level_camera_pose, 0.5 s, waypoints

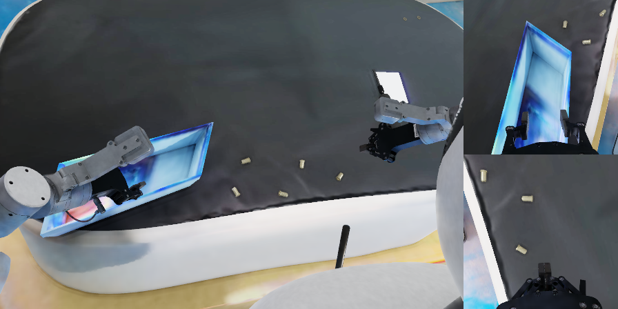R 445 653 552, -46 86 23, 1 -26 97, 0. L -67 633 402, 48 61 63, 61 29 -74, 44. Camera 1522, 16 79 59, 98 -19 0
R611663388454586523501474597000 L483658351548561563561529426044

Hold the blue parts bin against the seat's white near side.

R613664390457589517486475596000 L484661346550566557552529420043
